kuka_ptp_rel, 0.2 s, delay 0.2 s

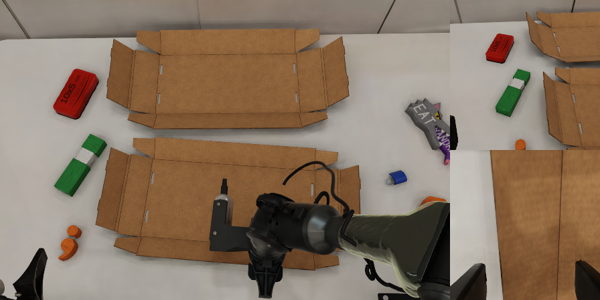R joints 60 104 -48 -5 37 -22, 146 -61 40, 0 0 -100, 100 -7 0, 54. L joints -3 -1 -30 -3 64 1, 97 289 270, 88 -8 -47, -7 -100 4, 100. Camera -9 -11 857, 40 2 -92, 0 -100 -2

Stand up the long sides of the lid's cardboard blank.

R: PTP_REL {A1 0.30, A2 0.82, A3 0.83, A4 -0.76, A5 -1.94, A6 0.27}
R: GRIP(53.5)
